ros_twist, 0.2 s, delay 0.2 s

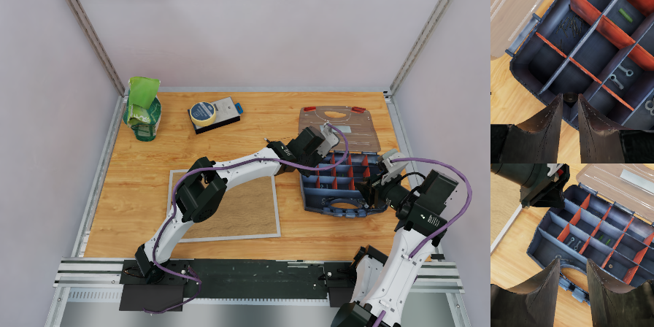R 208 -291 225, 79 47 -40, 51 -86 1, 30. L 337 -186 91, 41 -58 -70, -82 -57 -1, 14. Camera -155 14 969, 49 2 -87, 1 -100 -2

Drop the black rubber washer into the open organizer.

right_twist: {linear: {x: 0.000, y: 0.000, z: 0.000}, angular: {x: 0.00, y: 0.00, z: 0.00}}
right_gripper: {position: 0.030}
left_twist: {linear: {x: 0.000, y: 0.000, z: 0.000}, angular: {x: 0.00, y: 0.00, z: 0.00}}
left_gripper: {position: 0.009}
